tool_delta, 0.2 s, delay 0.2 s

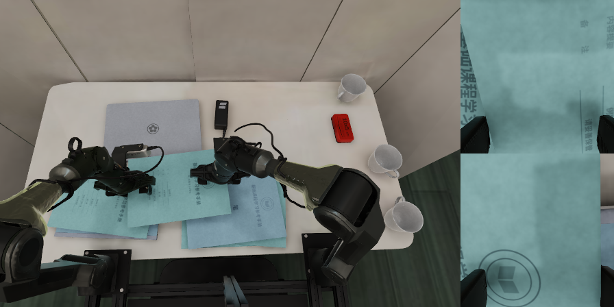R -1 783 243, -17 99 2, 98 16 7, 67. L -228 791 208, 20 98 -5, 98 -20 4, 68. Camera 864, 5 92 39, 100 -5 0

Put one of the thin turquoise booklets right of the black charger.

R510586487502500501499 L533602506492509500499
